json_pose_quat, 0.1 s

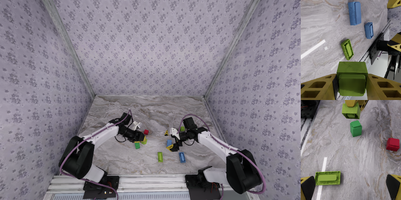R 207 -95 127, -2 85 -52, 100 1 -3, 81. L 212 60 123, -17 -80 -58, -22 -54 81, 31. Camera -119 37 875, 68 -3 -73, -2 -100 3
{"right": {"position": [0.207, -0.095, 0.127], "rotation": [0.355, -0.621, -0.614, -0.334], "gripper": 0.081}, "left": {"position": [0.212, 0.060, 0.123], "rotation": [0.457, 0.878, -0.139, -0.026], "gripper": 0.031}}

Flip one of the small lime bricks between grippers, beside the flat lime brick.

{"right": {"position": [0.221, -0.066, 0.156], "rotation": [0.435, -0.563, -0.571, -0.409], "gripper": 0.082}, "left": {"position": [0.224, 0.032, 0.159], "rotation": [0.585, 0.806, -0.088, -0.003], "gripper": 0.020}}
